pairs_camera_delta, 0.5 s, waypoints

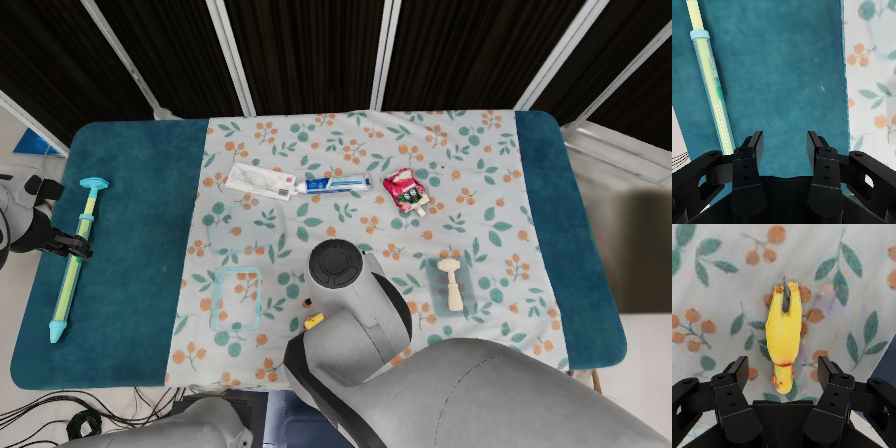R -3 174 761, -1 38 92, 42 84 -35, 62. L -502 52 690, -1 37 93, 99 14 -5, 40. Camera 869, 1 -37 -93

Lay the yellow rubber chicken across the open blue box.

R: position x=+3 y=+1 z=+1 rotation rx=+0.4 ry=+0.2 rz=+0.0 grip=+1 | L: position x=-20 y=-2 z=+4 rotation rx=-0.6 ry=+0.4 rz=+0.8 grip=-1
